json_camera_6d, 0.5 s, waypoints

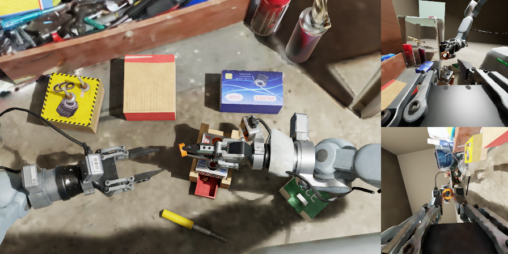R -5 47 947, -100 -7 2, -1 35 94, 25. L -67 66 936, 97 -22 12, 25 91 -34, 41. Camera 1177, 0 -26 -97
{"right": {"position": [-0.005, 0.047, 0.947], "rotation": [0.069, -0.934, 0.350, -0.009, 0.350, 0.937], "gripper": 0.025}, "left": {"position": [-0.067, 0.066, 0.936], "rotation": [0.036, -0.358, -0.933, 0.253, 0.907, -0.338], "gripper": 0.041}}

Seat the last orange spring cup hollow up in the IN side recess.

{"right": {"position": [-0.003, 0.054, 0.941], "rotation": [0.084, -0.931, 0.354, -0.036, 0.352, 0.935], "gripper": 0.000}, "left": {"position": [-0.059, 0.066, 0.936], "rotation": [0.032, -0.357, -0.934, 0.256, 0.906, -0.337], "gripper": 0.040}}
